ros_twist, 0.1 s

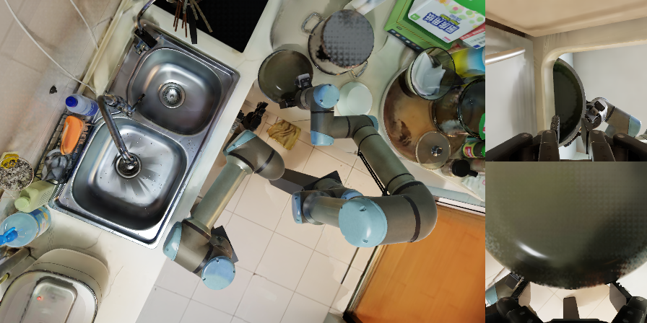R 416 -275 217, 5 -1 -100, -13 -99 0, 87. L 436 -192 73, 28 -29 91, -62 67 41, 27. Camera 474 201 1553, -14 -14 -98, -39 -90 19

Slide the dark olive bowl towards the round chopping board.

right_twist: {linear: {x: 0.060, y: -0.001, z: 0.005}, angular: {x: 0.00, y: 0.00, z: 0.00}}
right_gripper: {position: 0.088}
left_twist: {linear: {x: 0.000, y: 0.000, z: 0.000}, angular: {x: 0.00, y: 0.00, z: 0.00}}
left_gripper: {position: 0.027}
